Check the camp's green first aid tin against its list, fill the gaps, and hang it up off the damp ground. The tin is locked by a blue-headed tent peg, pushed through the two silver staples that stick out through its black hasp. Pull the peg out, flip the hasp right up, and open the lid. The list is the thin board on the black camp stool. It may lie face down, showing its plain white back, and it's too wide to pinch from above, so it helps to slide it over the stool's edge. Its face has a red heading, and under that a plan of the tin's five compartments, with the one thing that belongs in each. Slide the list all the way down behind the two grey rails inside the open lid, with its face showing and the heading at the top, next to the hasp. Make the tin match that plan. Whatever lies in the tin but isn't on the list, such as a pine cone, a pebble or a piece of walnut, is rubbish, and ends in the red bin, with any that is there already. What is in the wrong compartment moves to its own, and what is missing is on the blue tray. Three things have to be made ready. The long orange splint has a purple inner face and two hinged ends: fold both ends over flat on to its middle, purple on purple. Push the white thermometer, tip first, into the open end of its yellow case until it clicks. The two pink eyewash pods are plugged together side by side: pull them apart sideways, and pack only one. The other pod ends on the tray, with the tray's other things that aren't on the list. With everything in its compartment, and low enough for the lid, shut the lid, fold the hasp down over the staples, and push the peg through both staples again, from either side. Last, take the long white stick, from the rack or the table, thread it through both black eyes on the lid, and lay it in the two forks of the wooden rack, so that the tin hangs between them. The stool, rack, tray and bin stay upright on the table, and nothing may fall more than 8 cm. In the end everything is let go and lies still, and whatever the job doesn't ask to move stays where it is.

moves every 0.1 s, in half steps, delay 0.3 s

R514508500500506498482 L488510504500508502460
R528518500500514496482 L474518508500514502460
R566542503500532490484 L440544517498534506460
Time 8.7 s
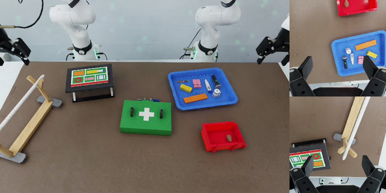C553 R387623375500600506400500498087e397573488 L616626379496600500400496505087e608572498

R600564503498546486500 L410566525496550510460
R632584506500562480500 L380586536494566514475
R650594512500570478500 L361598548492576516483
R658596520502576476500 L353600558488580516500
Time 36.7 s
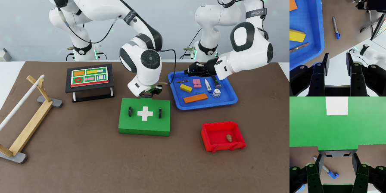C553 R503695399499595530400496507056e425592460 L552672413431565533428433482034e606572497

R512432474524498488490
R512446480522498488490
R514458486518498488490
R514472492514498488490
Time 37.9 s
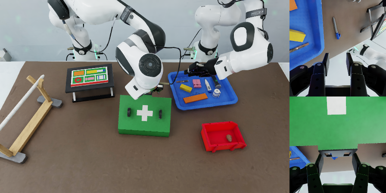C553 R503679393499590544400496508055e427600452 L552672413431565533428433482034e606572497

R514490506502496492490
R512492506500496494490
R512496508
R512498508
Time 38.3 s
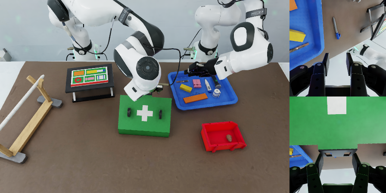C553 R503679393502588547400498508056e427601451 L552672413431565533428433482034e606572497

R508500506
R504500504
hold
hold
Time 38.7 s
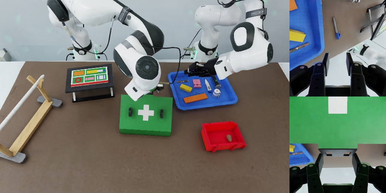C553 R505678393503588547400500506056e427601451 L552672413431565533428433482034e606572497

hold
R500502500500502502526
R498502500500502502526
R498502500500502502526
R494504500498500504519
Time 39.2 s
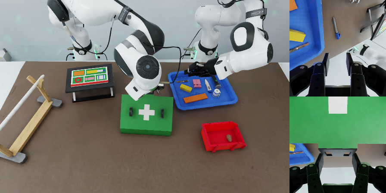C553 R505677394504588547400501506055e427601451 L552672413431565533428433482034e606572497

R486504498498500506506
R482504496
R482504494
R484504496
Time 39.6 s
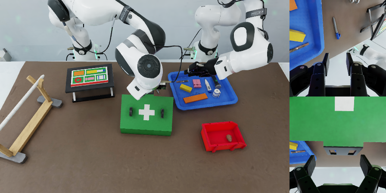C553 R507677394505588547400502506081e427601451 L552672413431565533428433482034e606572497

R486502500
R490502502
R492502502
R492500504
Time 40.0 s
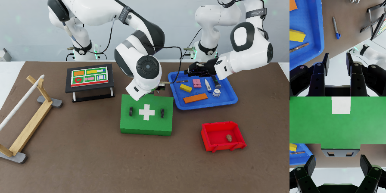C553 R506678393505588547400502507081e427601451 L552672413431565533428433482034e606572497

R496494506
R498488508
R498480512494502502500
R500476516486502502500
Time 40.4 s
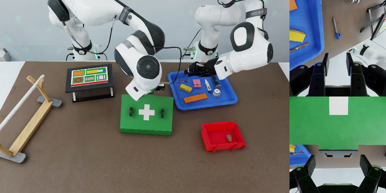C553 R505678393503588547400500506081e427601451 L552672413431565533428433482034e606572497

R500480526468502502500
R502484532450500503500
R497494546430500505500
R491498560416500507500
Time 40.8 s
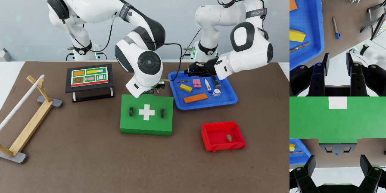C553 R505676394503590544400500506081e427598454 L552672413431565533428433482034e606572497

R483504566406500507500
R477508568400500507500
R475512556400500505500
R479518546404500503500
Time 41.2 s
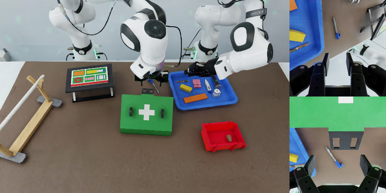C553 R509675397500599511400500506081e423585470 L552672413431565533428433482034e606572497

R486520532414498501500
R496522520420498499500
R504520510430498497500
R510516506436498497500
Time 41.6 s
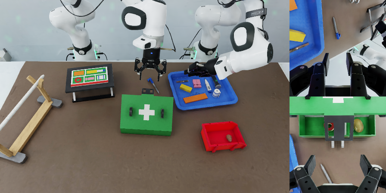C553 R506676403494591458400497507081e417574491 L552672413431565533428433482034e606572497

R514508504450498497460
R516506502462500498460
R520504500478500496460
R522504498490500496460
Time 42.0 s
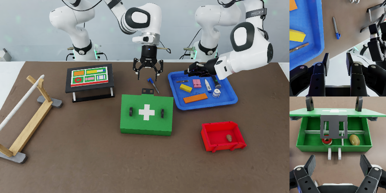C553 R504679405493567426400498507080e417573496 L552672413431565533428433482034e606572497

R520506498498500496460
R520504498500500496461
R520504498500500496478
R520504498500500496493
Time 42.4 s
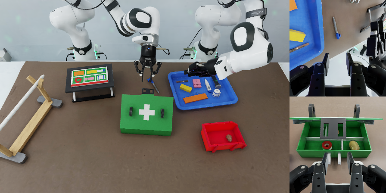C553 R503679405494557418400498506030e418573496 L552672413431565533428433482034e606572497

R518506498
R516506496
R512504494
R506502492
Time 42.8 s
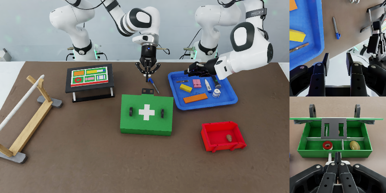C553 R504679406495557418400499506000e418574496 L552672413431565533428433482034e606572497

R502500494
hold
hold
R498498502
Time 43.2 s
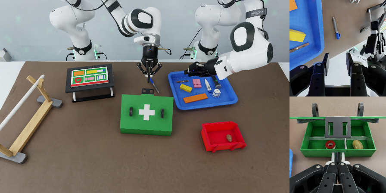C553 R506680405495558418400500506000e419574494 L552672413431565533428433482034e606572497

R498498502
R498498502
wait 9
R496502498498500502500
R496506492496500502500
R494516478490500502500
R494528466488500500500
R497532454486502500500
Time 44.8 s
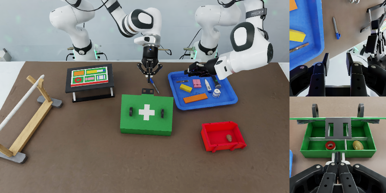C553 R506680404495557418400500506000e419574494 L552672413431565533428433482034e606572497

R497532444488502498500
R501514440492502498500
R505492436
R507478432
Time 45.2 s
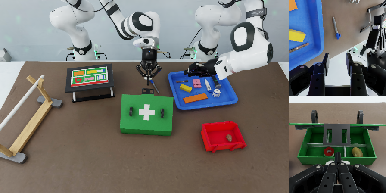C553 R505680400495550413400499505000e420575492 L552672413431565533428433482034e606572497

R507474430
R507480422
R505488416
R505488414
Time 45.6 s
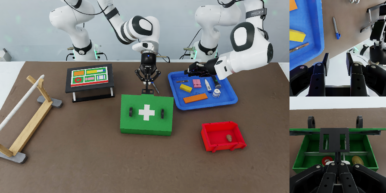C553 R503679393494547412400500507000e421576488 L552672413431565533428433482034e606572497

R505488414506498502500
R507480416508498502500
R511472418508498500500
R511470418510498500500
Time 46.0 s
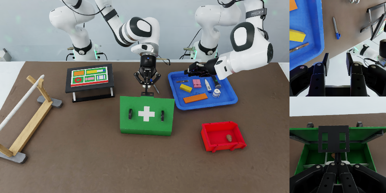C553 R503675383494546411400501507000e420576486 L552672413431565533428433482034e606572497

R509474420514498500500
R507484418516498500500
R507492416518500498500
R507502412520500498500
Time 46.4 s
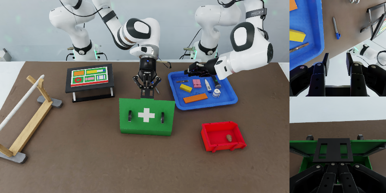C553 R502668372494546411400500507000e420577483 L552672413431565533428433482034e606572497

R505510410520500498500
R507518408518500498500
R507522408518500496500
R509520420516500496500
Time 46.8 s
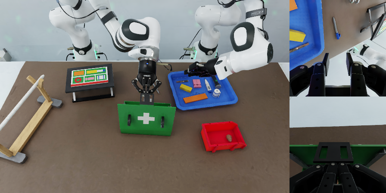C553 R502663362494549413400499506000e420578479 L552672413431565533428433482034e606572497

R511514432516498496500
R511494452512498498500
R512476468512498498500
R512458476510498498500
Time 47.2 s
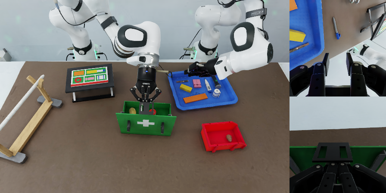C553 R501662350494553415400499507000e420581473 L552672413431565533428433482034e606572497

R512450476508498498500
R508456466510498498500
R503468456514498498500
R499492448522500496500
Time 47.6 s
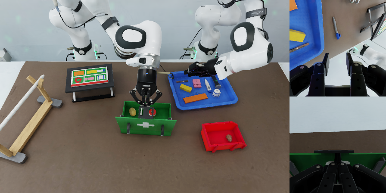C553 R501658346494555417400499507000e420582471 L552672413431565533428433482034e606572497

R503516440528500496500
R509532446530498496500
R517540454528498496500
R518536468522498496500
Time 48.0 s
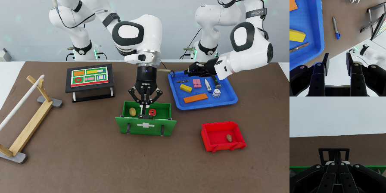C553 R500651341494559419400499507000e420583470 L552672413431565533428433482034e606572497

R518528480516498496500
R518520490512498496500
R514516496510498496500
R512514498508498498500
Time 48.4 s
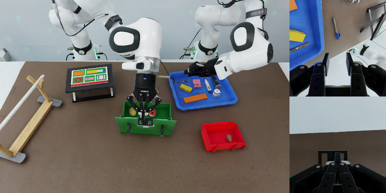C553 R499654335494566425400499507000e421586465 L552672413431565533428433482034e606572497

R512514498508498498500
R510512496508498498500
R508510496
R504508496
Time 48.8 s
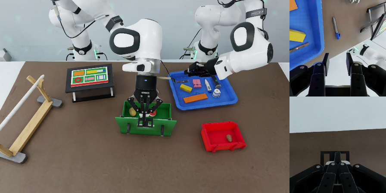C553 R500655335495568426400500506000e421587463 L552672413431565533428433482034e606572497

R502504498
hold
hold
hold
